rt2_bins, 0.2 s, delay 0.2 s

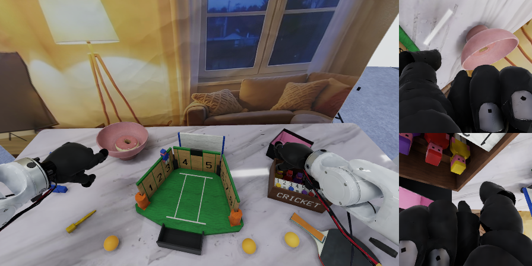R 543 -274 113, 16 31 -94, -93 37 -4, 29, tips -57 -111 190, -46 -149 201, -50 -116 104, -25 -109 113, -14 -106 107. L 464 294 195, 26 -14 -96, 96 -11 27, 33, tips -24 117 209, -10 148 210, -23 116 122, -2 109 119, 11 106 111. Camera 164 -9 619, 72 1 -69, 0 -100 -2

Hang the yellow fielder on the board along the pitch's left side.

0 128 125 125 129 128 126 167 128 128 128 128 128 128 128 128 128 128 128 128 128 128 128 128 128 128 128 128 128 164 128 128 128 128 128 128 128 128 128 128 128 128 128 128 128
